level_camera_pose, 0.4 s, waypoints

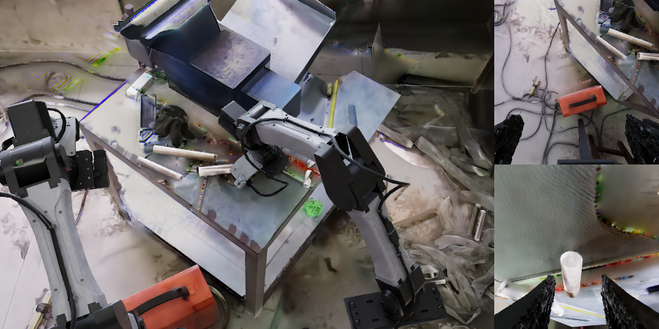R 62 1077 659, 26 94 23, -59 -3 81, 45. L -320 806 469, -8 89 45, 99 1 16, 94. Camera 1106, 0 85 52, 100 0 0
R516769415526594523441497581045 L420701367492589545599501516094

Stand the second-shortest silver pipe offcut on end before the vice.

R517773414528594520441500581043
